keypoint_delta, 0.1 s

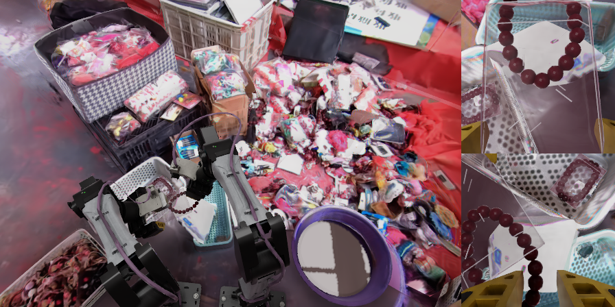R -100 746 382, -49 87 1, 16 8 98, 24. L -203 768 315, 54 77 34, 39 13 -91, 79. Camera 936, 2 82 57, 100 -2 0

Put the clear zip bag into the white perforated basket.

R527489503493492489477489479 L500500500498499506503501494
